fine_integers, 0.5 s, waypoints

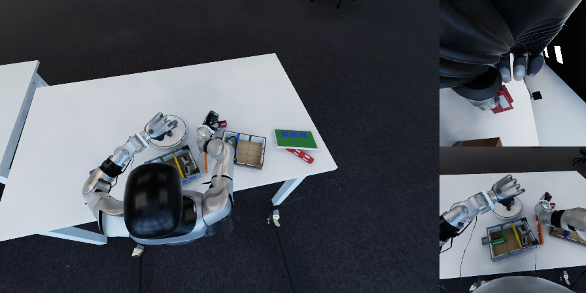R 435 -201 33, 12 -84 -52, -99 -16 3, 14, tips -10 -84 131, -11 -110 129, 0 -81 80, 14 -82 76, 29 -85 72. L 363 3 164, 61 -36 -70, 26 -75 61, 34, tips -8 69 135, -10 116 133, 0 80 80, 14 84 74, 31 84 74. Camera -142 -125 831, 50 -6 -87, -14 -99 0
43506,-20061,3350,17515,-14741,9530,1362,-976,-8398,13056,-1065,-10979,12943,-15,-8070,7998,1423,-8236,7602,2906,-8457,7233,36268,297,16354,24088,6201,7385,3390,-768,6934,13489,-1048,11603,13258,-47,8014,7951,1431,8362,7414,3069,8401,7438

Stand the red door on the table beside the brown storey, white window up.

43980,-20138,3839,17522,-14570,9742,0,-976,-8388,13062,-1053,-10920,12919,-11,-8065,8013,1423,-8236,7600,2906,-8457,7232,36265,293,16355,24086,6189,7378,3883,-754,6992,13471,-1035,11545,13248,-48,8017,7944,1429,8365,7407,3069,8401,7438
